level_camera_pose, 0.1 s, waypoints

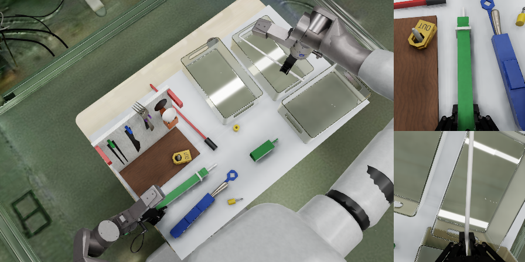R 278 1078 554, -2 99 11, 56 -8 83, 6. L -112 1188 142, 52 76 38, 60 -1 -80, 23. Camera 1206, 0 95 31, 100 0 0
R570770389498599511556492583006 L472797285552576538560499420023

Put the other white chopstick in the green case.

R567770383498599510550492586000 L472797285552576539561500420000
